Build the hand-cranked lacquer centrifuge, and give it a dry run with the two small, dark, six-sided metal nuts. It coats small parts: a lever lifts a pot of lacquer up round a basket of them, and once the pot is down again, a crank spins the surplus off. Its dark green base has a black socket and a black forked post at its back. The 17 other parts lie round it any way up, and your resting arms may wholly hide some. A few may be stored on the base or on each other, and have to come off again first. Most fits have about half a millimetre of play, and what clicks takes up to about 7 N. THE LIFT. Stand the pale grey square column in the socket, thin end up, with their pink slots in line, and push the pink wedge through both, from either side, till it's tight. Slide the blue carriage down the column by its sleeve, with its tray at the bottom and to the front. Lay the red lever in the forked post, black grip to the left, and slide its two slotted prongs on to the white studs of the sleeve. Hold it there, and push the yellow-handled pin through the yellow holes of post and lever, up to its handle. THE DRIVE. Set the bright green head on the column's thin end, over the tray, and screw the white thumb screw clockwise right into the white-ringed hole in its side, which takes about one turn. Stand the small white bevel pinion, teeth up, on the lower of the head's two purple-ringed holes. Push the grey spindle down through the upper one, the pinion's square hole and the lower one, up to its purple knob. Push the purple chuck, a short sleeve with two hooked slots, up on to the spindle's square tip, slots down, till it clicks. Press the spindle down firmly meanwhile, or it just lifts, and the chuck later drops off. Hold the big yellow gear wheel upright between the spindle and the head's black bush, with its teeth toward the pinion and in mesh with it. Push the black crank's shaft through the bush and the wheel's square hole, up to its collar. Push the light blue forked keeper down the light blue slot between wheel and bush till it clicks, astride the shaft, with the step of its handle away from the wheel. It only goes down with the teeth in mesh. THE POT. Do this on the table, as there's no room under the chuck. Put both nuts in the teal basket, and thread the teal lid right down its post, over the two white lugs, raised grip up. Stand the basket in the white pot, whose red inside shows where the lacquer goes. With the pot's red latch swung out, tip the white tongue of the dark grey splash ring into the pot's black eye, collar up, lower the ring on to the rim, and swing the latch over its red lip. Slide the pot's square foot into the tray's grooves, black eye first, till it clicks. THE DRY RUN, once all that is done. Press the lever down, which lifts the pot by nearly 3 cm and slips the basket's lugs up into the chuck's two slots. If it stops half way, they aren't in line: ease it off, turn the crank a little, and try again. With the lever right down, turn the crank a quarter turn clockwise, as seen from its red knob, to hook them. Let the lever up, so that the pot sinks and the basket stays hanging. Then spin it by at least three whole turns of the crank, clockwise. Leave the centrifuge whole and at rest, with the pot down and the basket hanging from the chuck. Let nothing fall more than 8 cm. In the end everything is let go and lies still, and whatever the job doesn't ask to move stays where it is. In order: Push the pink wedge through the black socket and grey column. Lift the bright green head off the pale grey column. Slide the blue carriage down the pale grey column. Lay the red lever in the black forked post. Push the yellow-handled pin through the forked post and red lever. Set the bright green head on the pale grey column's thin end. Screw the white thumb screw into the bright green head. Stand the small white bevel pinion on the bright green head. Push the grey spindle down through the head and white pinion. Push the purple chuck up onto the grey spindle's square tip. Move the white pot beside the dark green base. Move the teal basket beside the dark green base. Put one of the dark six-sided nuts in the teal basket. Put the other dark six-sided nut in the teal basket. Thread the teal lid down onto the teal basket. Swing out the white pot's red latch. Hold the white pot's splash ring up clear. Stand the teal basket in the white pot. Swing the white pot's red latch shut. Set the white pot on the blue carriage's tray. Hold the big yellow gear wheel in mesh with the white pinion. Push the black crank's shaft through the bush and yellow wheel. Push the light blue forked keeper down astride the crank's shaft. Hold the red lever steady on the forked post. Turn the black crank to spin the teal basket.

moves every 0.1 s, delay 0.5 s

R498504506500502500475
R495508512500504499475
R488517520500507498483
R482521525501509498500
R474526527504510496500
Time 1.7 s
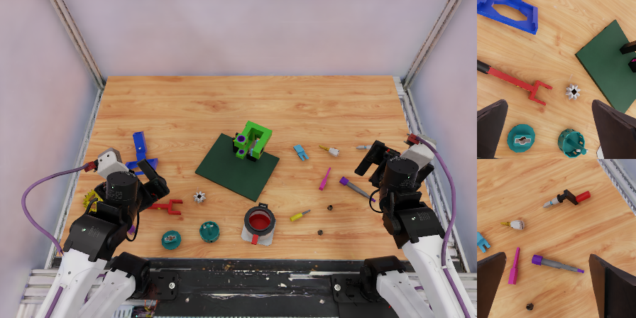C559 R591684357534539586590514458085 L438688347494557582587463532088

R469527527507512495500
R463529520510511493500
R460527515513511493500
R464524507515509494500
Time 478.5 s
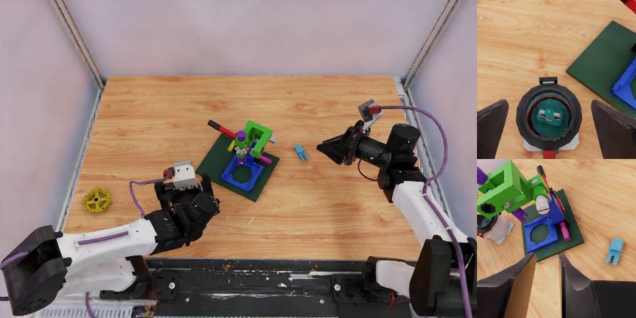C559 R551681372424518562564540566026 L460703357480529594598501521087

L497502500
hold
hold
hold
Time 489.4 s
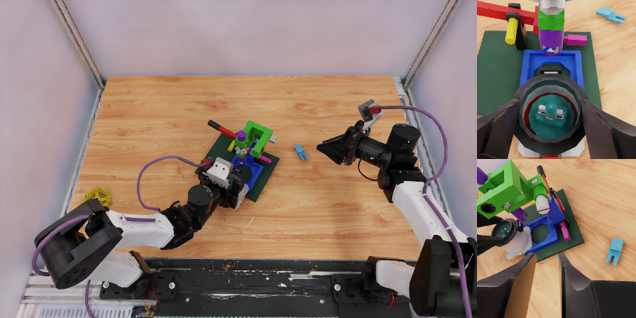C559 R551681372424518562564540566026 L492709362547526585588500452065

L512489520503500497490
L512489520503500497490
L512489520504500497490
L512489520504500497490
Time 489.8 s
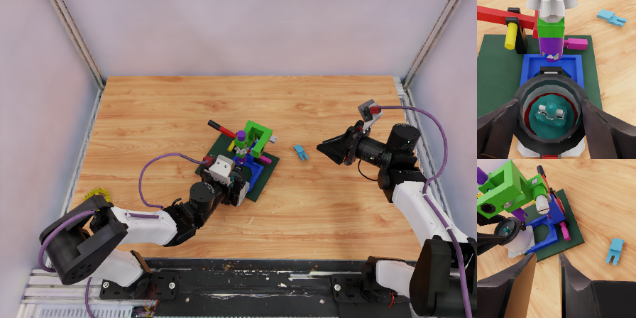C559 R551681372424518562564540566026 L494709366546526585588500452065

L512489520504500497490
L512489520504500497490
L512488520503500497490
L512470520508500491490
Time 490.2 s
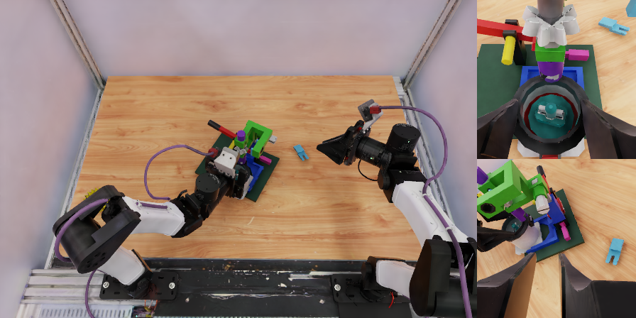C559 R551681372424518562564540566026 L496709371546526585588500452065

L512453520513499486490
L508463512510499489490
L506471508508499492490
L505477506506499494490
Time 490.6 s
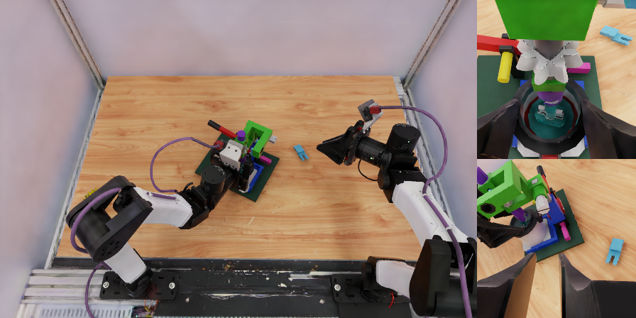C559 R551681372424518562564540566026 L500709377547526585588500452065

L505478506506499494490
L504482504505499495490
L503486503504500496490
L503489502503500497490
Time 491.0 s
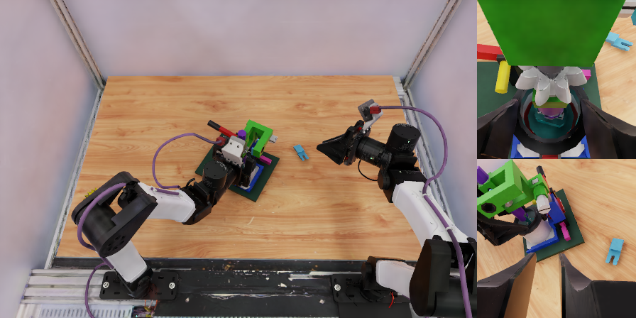C559 R551681372424518562564540566026 L500709378547526584587500451065

L502492501502500498490
L501495500
L501497499501500499490
L500500498500500500490
L500500498
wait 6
L499500499500500500516
L499500499500500500516
L499500499500500500514
L499502498
L498503498
L498503498
L498504498
L498504498
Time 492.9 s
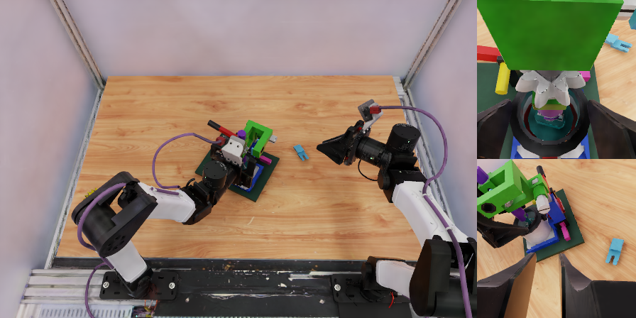C559 R551681372424518562564540566026 L501708378547524585587499451080

L498503498
L498503499
L499502499
L499502499
L500503499
L500502499
L500502500
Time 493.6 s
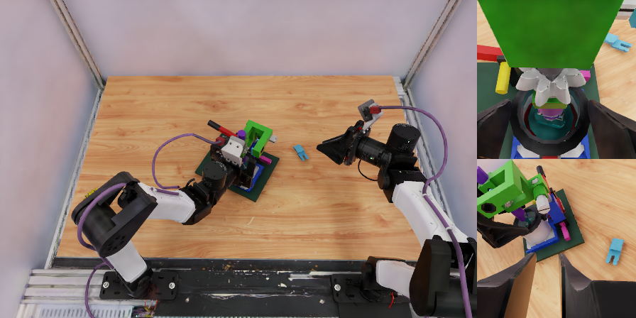C559 R551681372424518562564540566026 L500708378547525585587500451080

hold
hold
hold
hold
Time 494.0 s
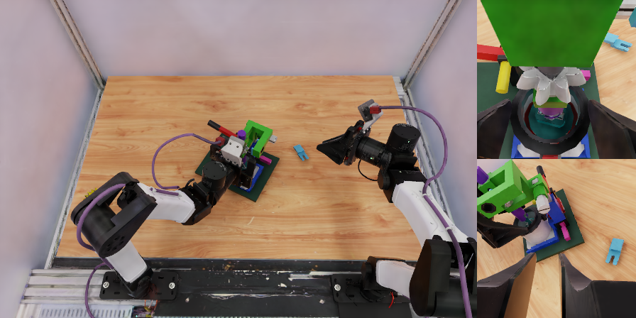C559 R551681372424518562564540566026 L500708378547525585587500451080

R496507507503499498473 L496499493499499501508
R492513513505498495473 L491497486498499502508
R486526522508497491483 L484490477497497501506
R481535528511496488500 L478483473497495499500
R474546531515495485500 L459486485494484492500
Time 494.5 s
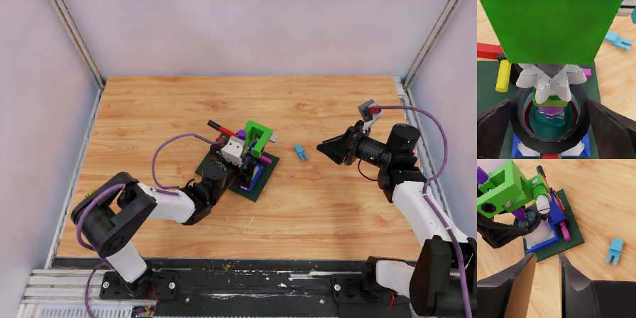C559 R551681372424518562564540566026 L500709378547526584587500451080

R470553533517494483500 L441494498490474487500
R466559527518493482500 L425508511487467487500
R464560522519492482500 L414516520487463490500
R468554516519493484500 L412519520488463494500
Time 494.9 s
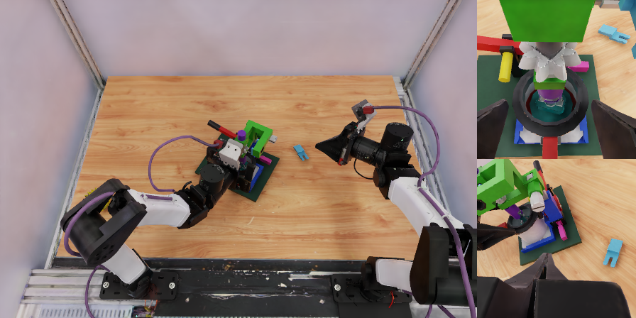C559 R547690377422522559562535570000 L496703371547526585588499452087

R471548511518493485500 L413520518489464497500
R476538508517495488500 L413520512490466500500
R479531506515495489500 L412520508490467502500
R481518507512497493500 L411518500491467503500
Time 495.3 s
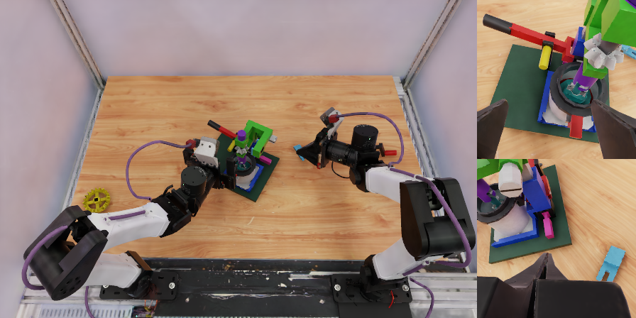C559 R536709382420529552559523578000 L478700374528527592596486475087

R483509508509498495500 L411517495491468503500
R488499509507500498500 L412515487491468503500
R492494511507501499500 L413515481490468503500
R496492511506501500500 L416515473490467502500
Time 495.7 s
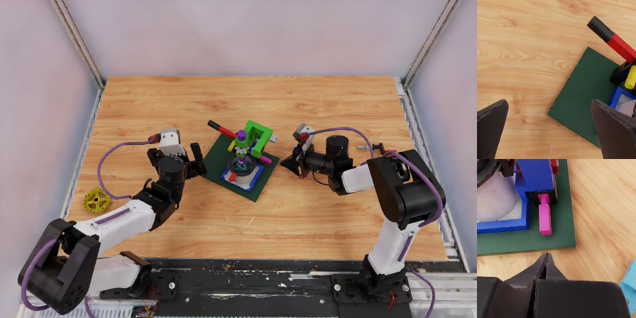C559 R527725383419535548553508584000 L452704380495534594598484511087

R497493510506501500500 L418514467490467502500
R497493510505501500500 L425512462490468501500
R497493510505501500500 L430510459491469501500
R497493510505501500500 L440509460493472500500
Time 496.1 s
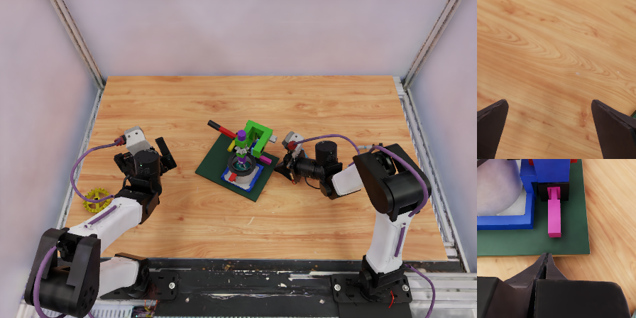C559 R524729382419537546551504586000 L424707379464540584589489544087

R496493509505500500500 L448507462494475500500
R496493509505500500500 L463513471496481501500
R496493509505500500500 L474518479498486501500
R496493509505500500500 L486522488498491500500
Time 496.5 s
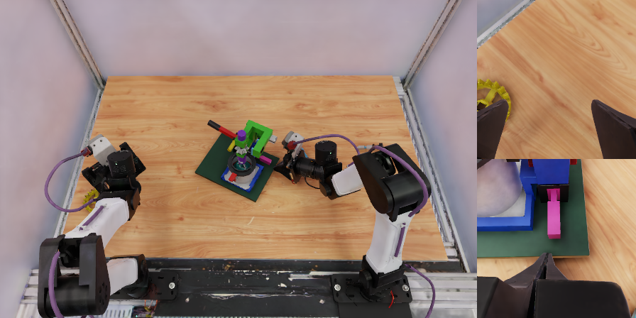C559 R524729382419537546551504586000 L399711369439547564571496571087

R496493509505500500500 L491524492498494500500
R496493509505500500500 L494513498501495501500
R496493509505500500500 L494504500502496501500
R496493509505500500500 L494499500503496501500
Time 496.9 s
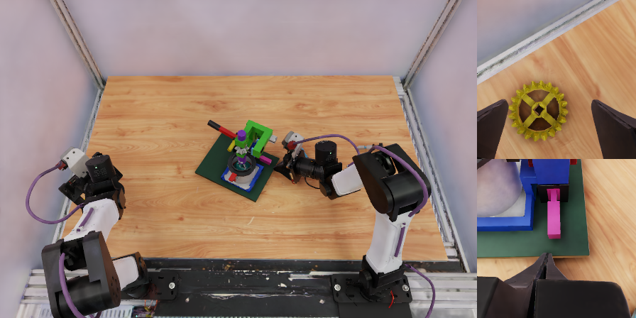C559 R524729382419537546551504586000 L386714360428549548555500583087

R496493509505500500500 L494499500502496501500
R496493509505500500500 L495499500502496501500
R496493509505500500500 L495499499502496501500
R496493509505500500500 L495500499501497501500
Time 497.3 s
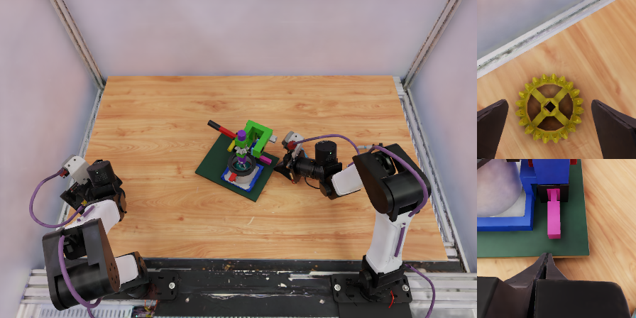C559 R524729382419537546551504586000 L385720358427552545554502584087

R496493509505500500500 L496501499
R496493509505500500500 L498501499
R496493509505500500500
R496493509505500500500
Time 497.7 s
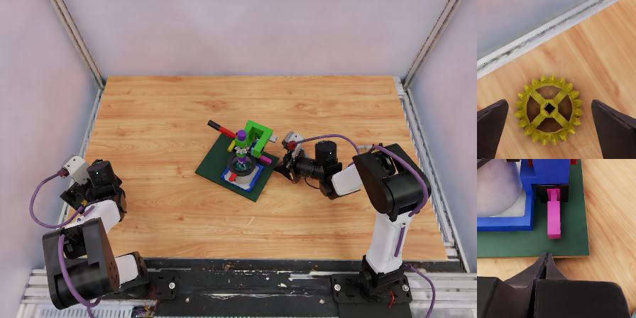C559 R524729382419537546551504586000 L385720358426551545552501585087

R496493509505500500500
R496493509505500500500
R500496504503500500500
R504498500500500500500
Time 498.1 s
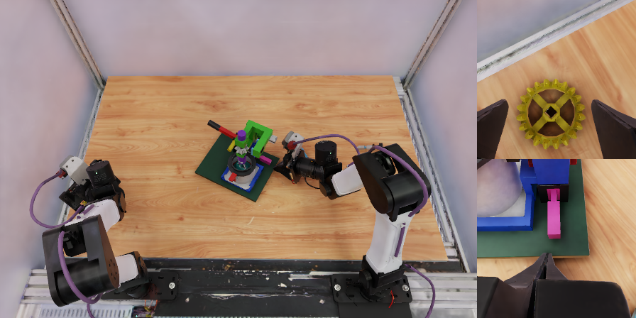C559 R524729382419537546551504586000 L384720358425550543551501586087

R505498499
R505499500
R503499499
R504496502502501500500
R506492505505501500500
R503493505505501500500
R500493505504501500500
R497495504
R496497503
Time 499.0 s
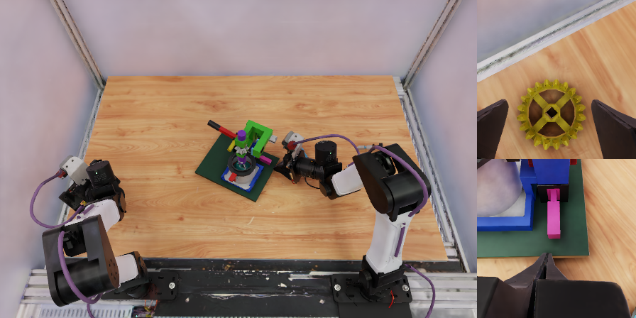C559 R524729382419537547551503586000 L384720358425550543551501586087

R495497505
R495498503
R496499502
R498501500
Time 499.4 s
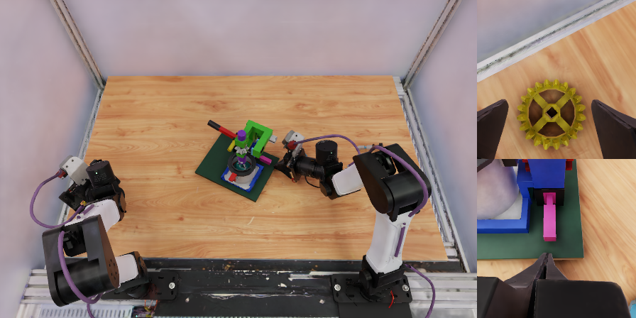C559 R524728383420535548552500586000 L384720358425550543551501586087

hold
hold
hold
hold
